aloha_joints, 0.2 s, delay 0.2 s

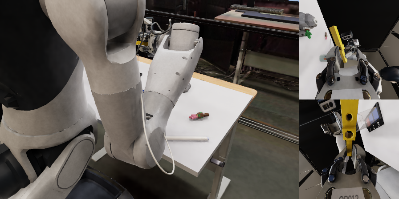R joints -88 -78 83 -118 5 52 56, 403 -10 216, 39 88 -29, -36 -14 -92, 14. L joints 39 -66 -33 -50 -57 -14 -76, 495 35 239, -6 -100 0, 0 0 100, 48. Camera -253 -539 490, 67 52 -53, 61 -79 0
[0.678, -1.149, -0.583, -0.871, -0.999, -0.246, -1.335, 0.38, -1.533, -1.368, 1.452, -2.053, 0.089, 0.913, 0.977, 0.11]

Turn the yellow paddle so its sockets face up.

[0.652, -1.132, -0.512, -0.876, -1.056, -0.267, -1.318, 0.38, -1.223, -0.873, 1.073, -2.036, 1.185, 1.001, 0.019, 0.00]
